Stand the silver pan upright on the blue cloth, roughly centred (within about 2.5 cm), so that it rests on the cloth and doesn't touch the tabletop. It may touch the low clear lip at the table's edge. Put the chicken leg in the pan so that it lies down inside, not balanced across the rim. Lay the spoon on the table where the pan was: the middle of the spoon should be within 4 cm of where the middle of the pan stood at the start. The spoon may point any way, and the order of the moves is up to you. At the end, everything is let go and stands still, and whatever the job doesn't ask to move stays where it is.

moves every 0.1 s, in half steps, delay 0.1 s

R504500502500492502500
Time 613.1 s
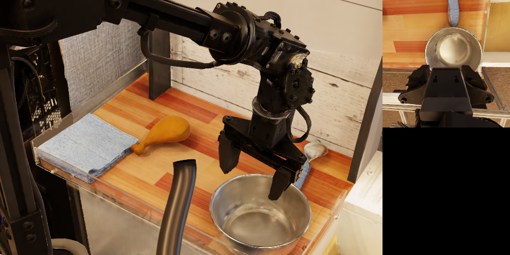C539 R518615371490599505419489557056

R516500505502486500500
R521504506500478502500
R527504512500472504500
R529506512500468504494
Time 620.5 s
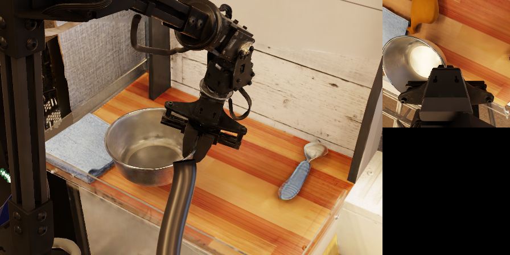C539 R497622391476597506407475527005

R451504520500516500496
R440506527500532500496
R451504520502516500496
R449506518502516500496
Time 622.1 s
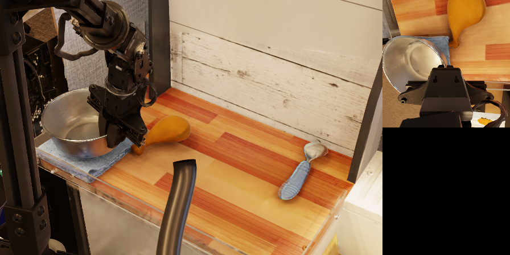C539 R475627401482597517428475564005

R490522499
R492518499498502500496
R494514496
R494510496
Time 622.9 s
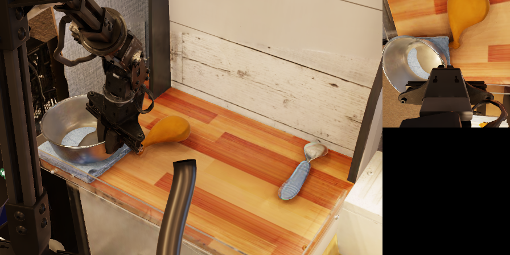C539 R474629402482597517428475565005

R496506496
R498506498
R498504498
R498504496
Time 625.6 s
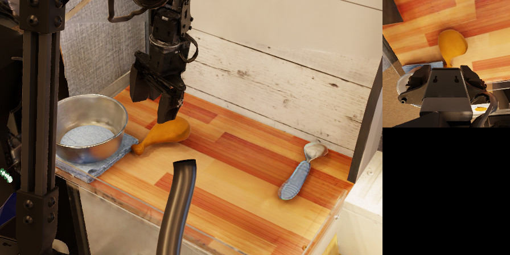C539 R488622412482598494436493576052

R508518499496504498500
R508516499
R508516499496504498500
R508518499
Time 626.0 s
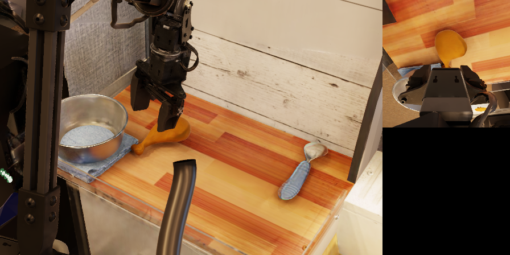C539 R488626411482598491437496577052

R506512502
R506504500
R506502500
R506502502
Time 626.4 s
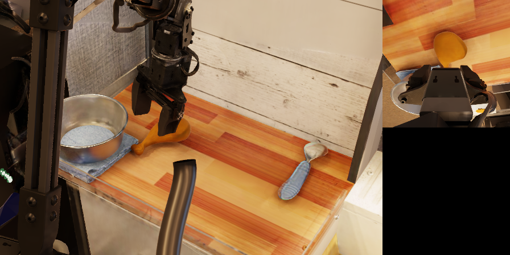C539 R488626411482598490437496578052

R506502500
R506502500
R504502500
R504500500
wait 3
R492518495
R481538489
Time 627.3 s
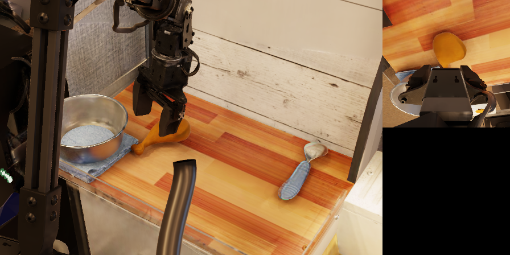C539 R489627412484598493438495578052

R481544489
R483544489
R488532495
R485526493
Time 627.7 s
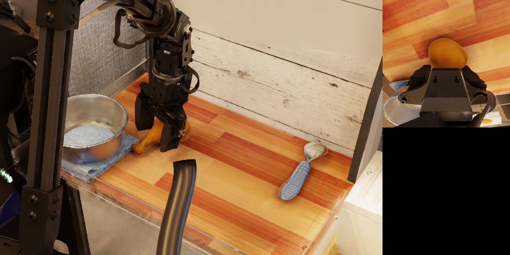C539 R489635411484598492439496579052

R497512488496496504500
R511502481494494506500
R511498483491492511492
R505498488489490513492
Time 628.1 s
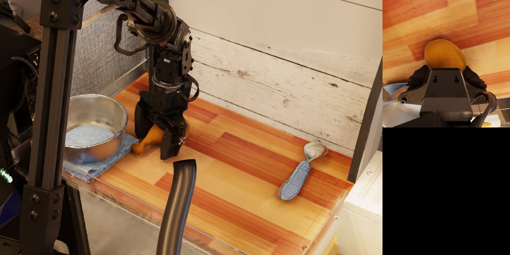C539 R489636408482597487436498577047

R495504488485486517487
R489504489482482522491
R491504493489490515460
R494504498496498506463
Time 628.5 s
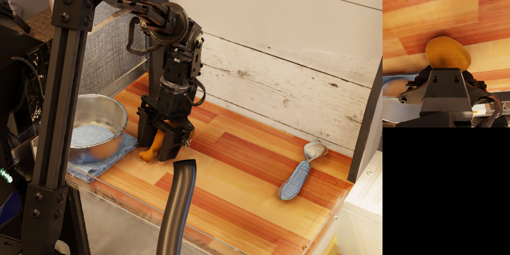C539 R489636407474594478430498571021

R494504498498498504477
R496504496498498504483
R496504496498498502483
R494506496498498502483
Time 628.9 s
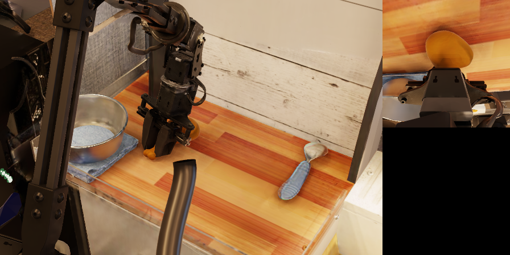C539 R489636407474594478430498571017

R496478496
R496452498
R498430502
R500420506504500500486
R503442508506500498486
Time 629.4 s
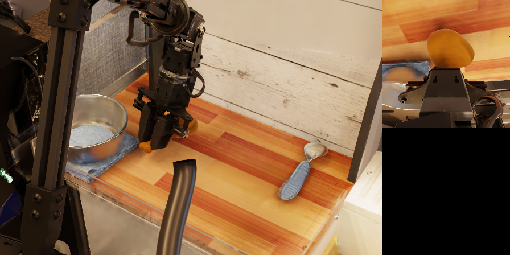C539 R488626406472592474428498570015

R502474506506502498486
R500488502
R502488502
R502488502
R500488502
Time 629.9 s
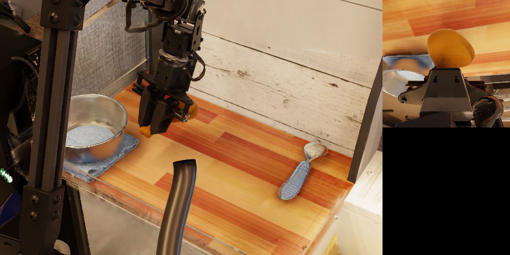C539 R488625406472593475428498570014

R500492502
R500496500
hold
hold
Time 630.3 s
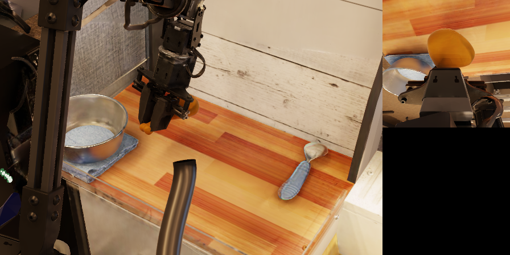C539 R488623406472593475429498570014

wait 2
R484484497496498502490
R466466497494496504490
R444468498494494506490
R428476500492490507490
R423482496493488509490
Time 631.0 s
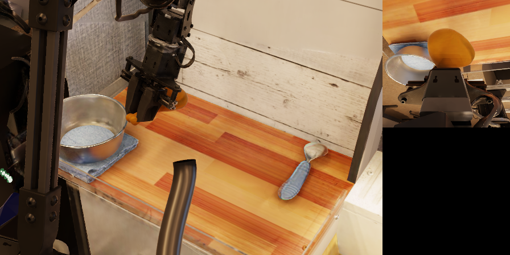C539 R480618405469590470429498570014

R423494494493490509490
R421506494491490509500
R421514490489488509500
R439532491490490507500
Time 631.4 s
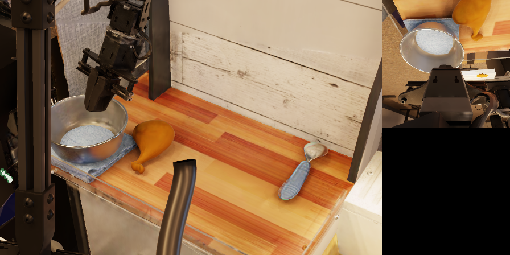C539 R465617405464587465425496566000

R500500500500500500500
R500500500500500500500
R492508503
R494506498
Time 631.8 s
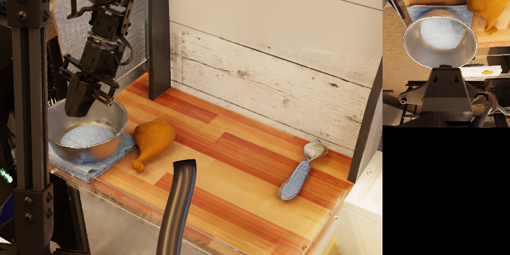C539 R463618404464586464425496566000

R498504500
R510506497508498501514
R524510494516496503507
R541512489527494506508
R557512487535496507500
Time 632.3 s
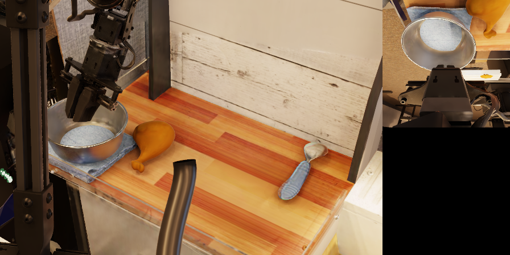C539 R468620403462589474423485562009

R563510485537498507511
R563510483537496505508
R565512483537496505512
R563512483535496505508
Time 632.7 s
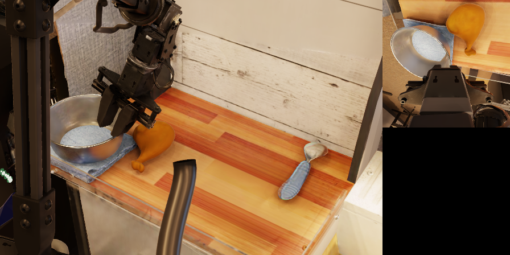C539 R478622401458590494422467553022

R541508489520500502505
R533508491516500503508
R534510493522496504508
R535510491520498502500
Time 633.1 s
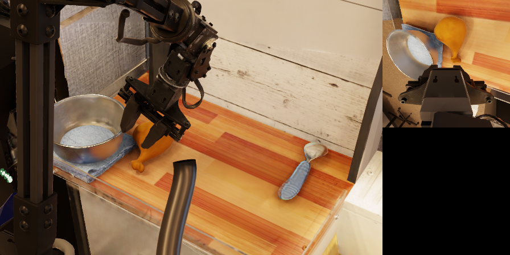C539 R487623399454588509422455544032

R525510492514500501500
R512516497512500501500
R502520500510498501500
R500520498508498501500
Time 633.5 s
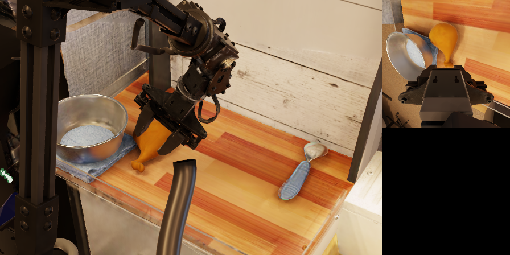C539 R489624399453587517423450540033

R500520498508498501500
R502522498506498502500
R500524498506498502500
R500520498
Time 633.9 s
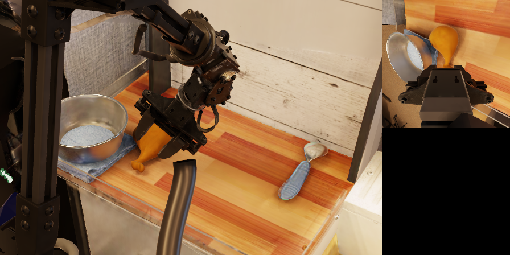C539 R488627400452585522423447536033

R502514496
R502510498
R502508498
R500508498
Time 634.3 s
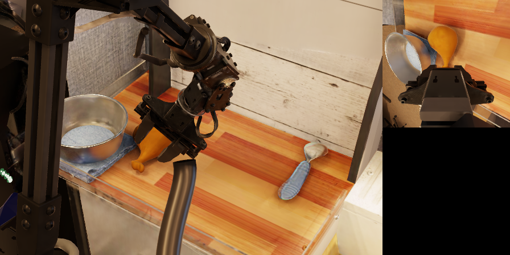C539 R488627400452585522423447536033

R500506498
R500506498
R502504498
hold
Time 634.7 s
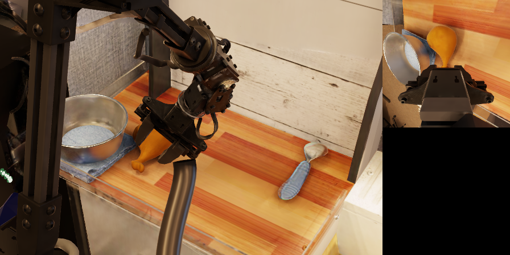C539 R488628400452585522423447535033

hold
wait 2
R486512505500500502505
R475526510502500502505
R471530508
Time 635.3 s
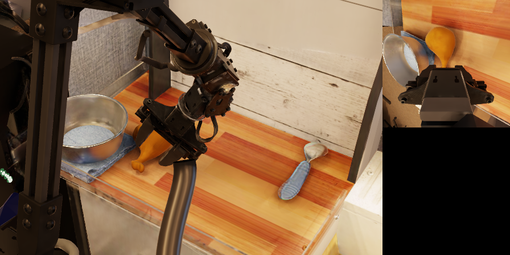C539 R488631400452584525424446537037

R472528506
R478520506498496502492
R482516503498496502492
R484514503500496500486
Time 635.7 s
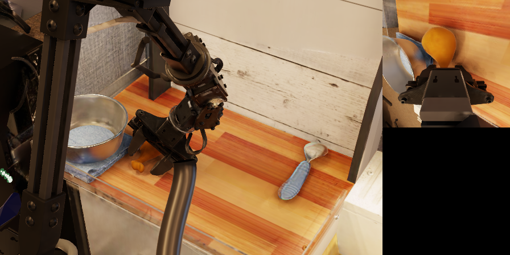C539 R485634401451584525425445537030

R486512503500496500490
R492510503496494498495
R496506502496494496500
R504502502493494489500
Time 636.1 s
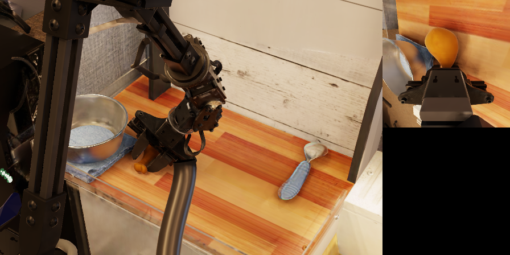C539 R485635402452584525424446536021

R512500497489492483500
R520500496486490471500
R526500494485492463500
R520500494487492463500
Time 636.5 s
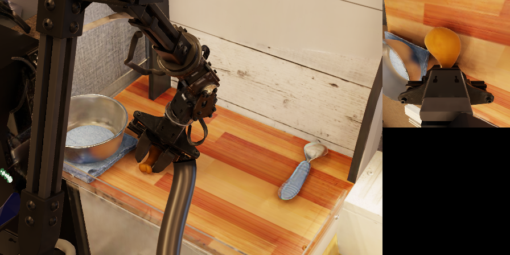C539 R488636401467593513414464536020

R515502493487492463500
R504502496492494477480
R496500500498496494480
R494498500498498498484
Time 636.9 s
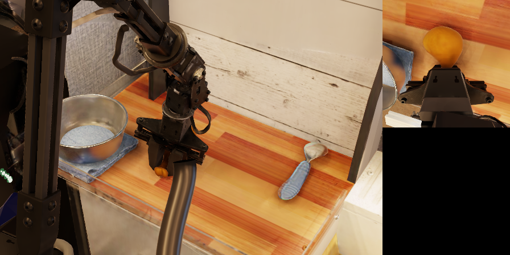C539 R492636400483598508409481537017

R492498501498498498484
R492498501498498500484
R492484501
R496468500
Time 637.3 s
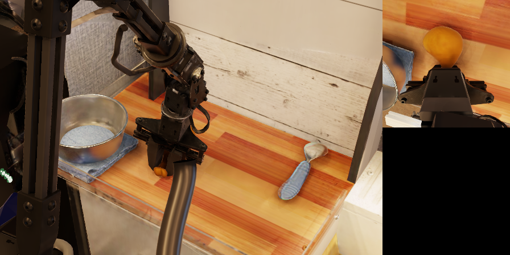C539 R491636399482598506409481537017

R498450500
R500432506
R502434506
R505442508506500496490
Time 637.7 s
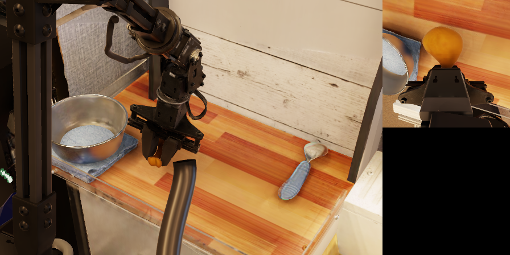C539 R491626398481598504409481537017

R502464506
R500482506
R500492504
R500492504
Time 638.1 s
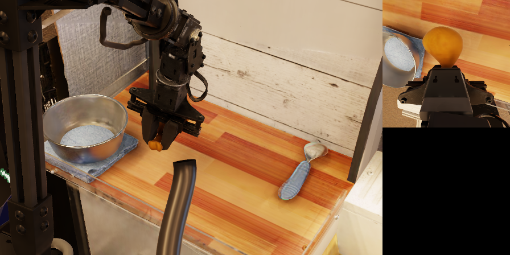C539 R491624398482598506409481537017

R500492504
R500492504
R500494502
R500496502
hold
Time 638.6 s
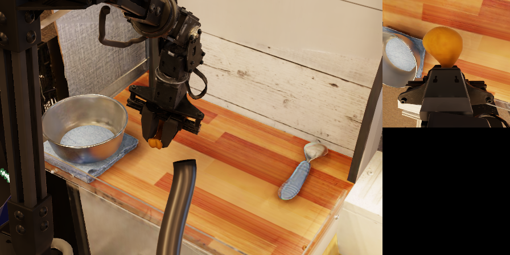C539 R491623399483598506409482537017

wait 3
R486490501492500503490
R470478504487500507490
R449476512483498509490
R435476513477500510490
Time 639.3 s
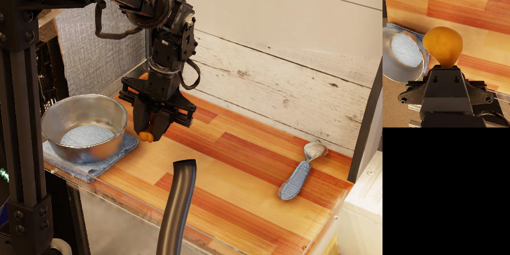C539 R486619399478598497410481540017

R455488510485498507490
R453500510485498507490
R438508507473502512490
R448508508481498510490
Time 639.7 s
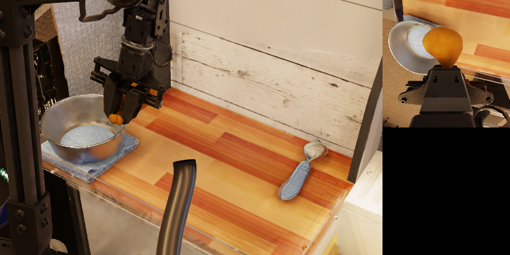C539 R474616401474595483411483542017

R446514508481500512490
R438516507475502512490
R448518508481500510490
R462530505487500507490
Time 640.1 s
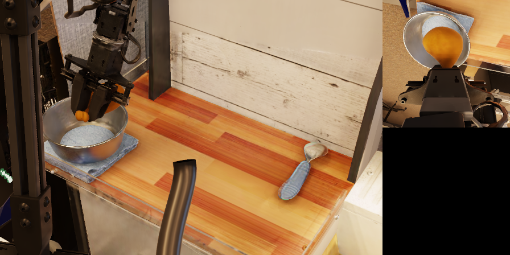C539 R465617403469591472412484544017

R474538502489502507490
R478540500490500505490
R480534502492500505490
R488528503496502504490
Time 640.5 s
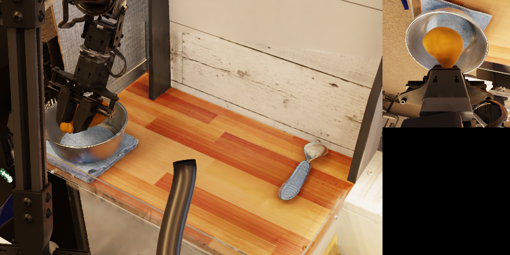C539 R461623403467587465412484545017

R494526502
R496524500
R498524498
R498522498
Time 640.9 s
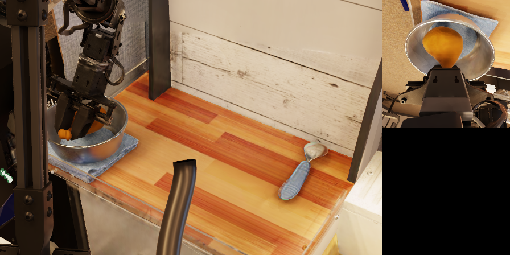C539 R461626404466588466413484546017

R496522500
R496520500
R496514498
R498510496
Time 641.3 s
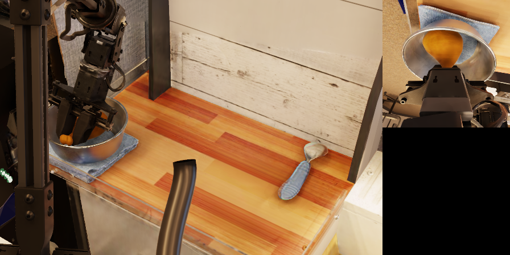C539 R461628404466588466413485547017

R498508500
R496508500
R496508498
R496508498
R498506498
R500504498
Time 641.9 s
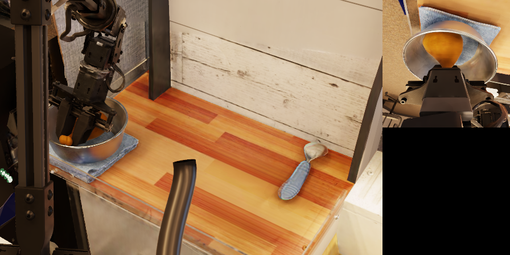C539 R460629404465588466413484547017

R500502498
hold
R500502500500500500517
R500500500500500500517
